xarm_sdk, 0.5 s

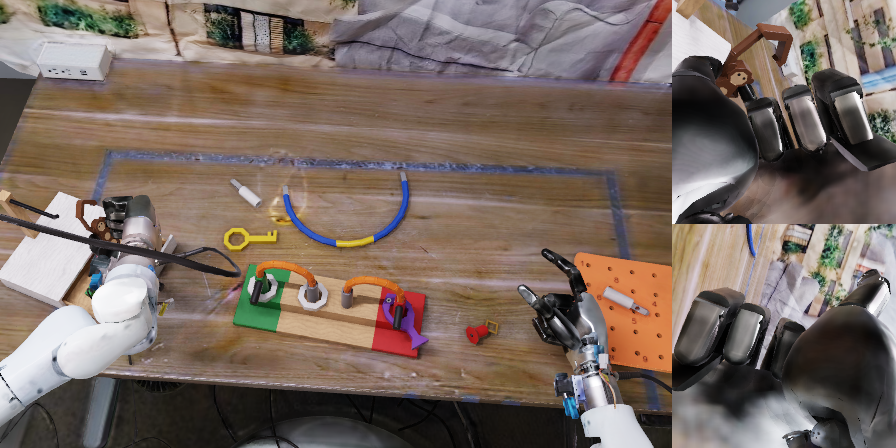R 477 -303 168, 56 80 22, -80 46 38, 94, tips -13 -112 245, -14 -225 244, 9 -146 145, 33 -145 138, 48 -147 128. L 519 404 154, 30 90 -32, 94 -33 -4, 21, tips -35 154 230, -35 184 230, -13 155 133, 7 158 128, 24 168 121. Camera -8 -32 1105, 51 4 -86, 8 -100 0
right.set_servo_cartesian([477.3, -302.5, 167.8, 60.4, 63.8, 118.0])
right.set_gripper_position(850)
right.move_thumb(-12.8, -111.8, 244.8)
right.move_index(-13.7, -225.4, 243.5)
right.move_middle(9.0, -145.7, 144.6)
right.move_ring(32.9, -145.4, 137.7)
right.move_little(48.2, -147.3, 128.2)
left.set_servo_cartesian([519.3, 404.4, 154.3, -173.3, -71.0, 64.6])
left.set_gripper_position(190)
left.move_thumb(-35.1, 153.6, 230.2)
left.move_index(-35.1, 183.8, 230.1)
left.move_middle(-12.9, 155.2, 133.3)
left.move_ring(7.2, 158.4, 128.1)
left.move_little(23.7, 168.4, 120.8)

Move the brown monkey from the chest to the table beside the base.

right.set_servo_cartesian([477.3, -302.7, 167.6, 60.2, 63.7, 117.9])
left.set_servo_cartesian([528.7, 355.1, 191.9, -177.6, -56.7, 69.1])
left.set_gripper_position(0)
left.move_thumb(-35.1, 153.4, 230.2)
left.move_index(-35.3, 184.6, 230.3)
